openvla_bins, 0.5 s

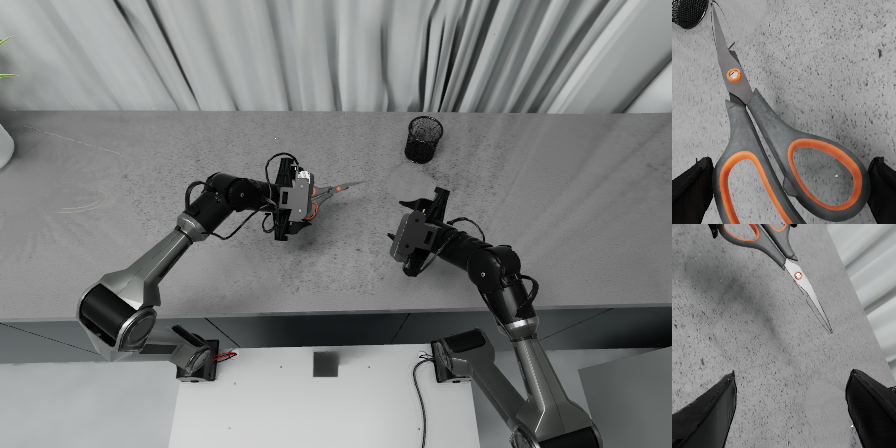R 127 -7 775, -54 -32 78, 32 -93 -17, 60. L -65 -47 866, 59 4 81, -7 100 0, 85. Camera 887, 0 -46 -89

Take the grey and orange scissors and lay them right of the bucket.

102 113 124 121 127 85 153 128 138 111 136 147 165 113
